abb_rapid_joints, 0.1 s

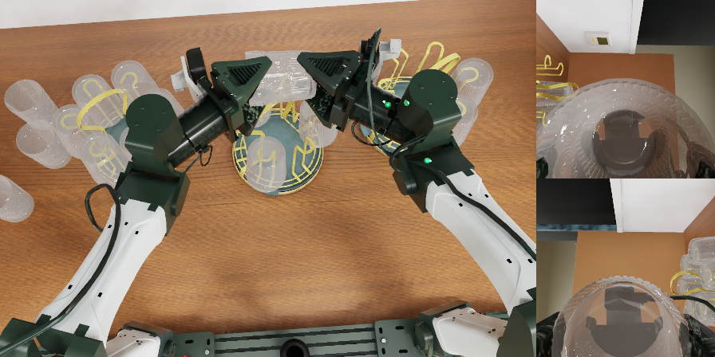R joints 15 80 51 29 -41 91, 376 -33 339, 57 82 0, 0 0 -100, 68. L joints -17 79 50 29 38 -90, 371 27 339, 58 -82 1, -1 1 100, 77. Camera 15 32 903, 34 0 -94, -6 -100 -2
T_ROB_R: MoveAbsJ [14.5,80.4,51.3,28.7,-41.0,90.6], vmax, fine, tool0;
T_ROB_R: g_MoveTo 68.1;
T_ROB_L: MoveAbsJ [-17.2,79.1,49.9,29.3,37.8,-90.1], vmax, fine, tool0;
T_ROB_L: g_MoveTo 77.4;

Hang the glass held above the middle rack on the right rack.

T_ROB_R: MoveAbsJ [14.5,80.5,51.3,28.9,-41.0,90.6], vmax, fine, tool0;
T_ROB_R: g_MoveTo 27.3;
T_ROB_L: MoveAbsJ [-17.5,79.1,49.9,28.9,37.2,-90.0], vmax, fine, tool0;
T_ROB_L: g_MoveTo 36.2;
